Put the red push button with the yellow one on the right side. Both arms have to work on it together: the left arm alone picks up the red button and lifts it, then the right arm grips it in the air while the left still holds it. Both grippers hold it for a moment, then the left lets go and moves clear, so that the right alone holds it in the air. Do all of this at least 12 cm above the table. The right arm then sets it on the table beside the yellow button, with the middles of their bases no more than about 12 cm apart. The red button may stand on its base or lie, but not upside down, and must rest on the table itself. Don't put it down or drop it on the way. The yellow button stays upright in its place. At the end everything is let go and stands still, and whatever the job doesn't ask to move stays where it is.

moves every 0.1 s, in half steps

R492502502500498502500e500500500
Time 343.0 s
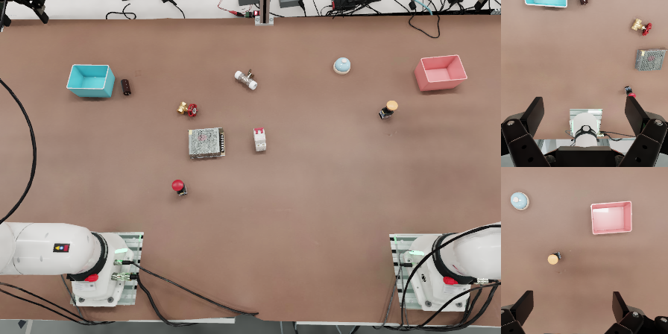C571 R646650402500600498600500499089e639591285 L367638384504599491600496503089e374588274

R468508505502488506500e496500498
R432514513504476512500e494500498
R386524518508460520500e490498496
R344532521514446526500e486498492
R310540515517434530500e484496486
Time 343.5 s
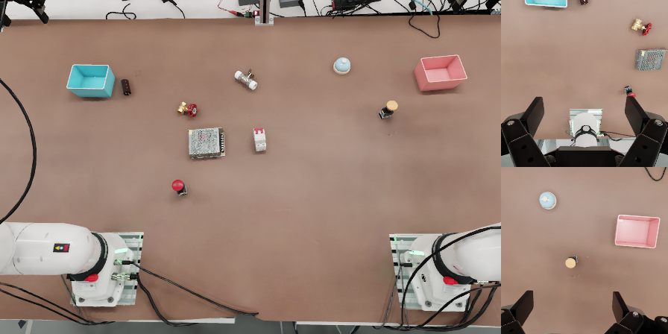C571 R630653405491600501598508519089e637591285 L367638384504599491600496503089e374588274

R284542504519426534500e482494482
R266540490523422538500e482494478
R254536474527418542500e482492474
R253534456529418543500e483492468
R257530438533420543500e485490464
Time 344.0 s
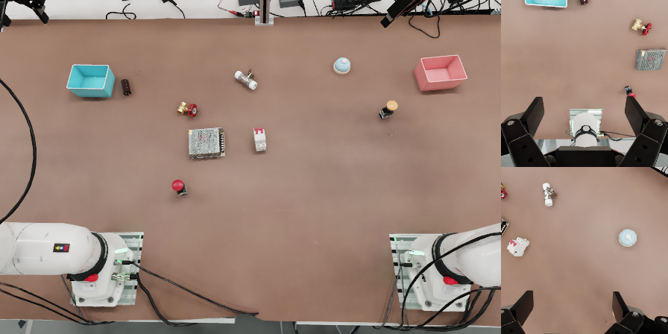C571 R583661404465594503571524566089e632591285 L367638384504599491600496503089e374588274

R265526422535424543500e487490460
R282522408537430541500e491488456
R304520397537436539500e493488452
R328520391537444535500e497488450
R352520389535450531500e501488450
